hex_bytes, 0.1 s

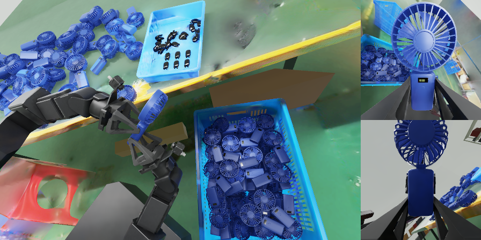R -259 445 192, -40 -70 59, 9 62 78, 47. L -235 416 212, 83 40 -39, -6 -63 -78, 47. Camera 561, -25 86 44, 96 28 0

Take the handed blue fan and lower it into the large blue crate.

8067FF800800800800FAC8078027FA80B7F57F4F6D
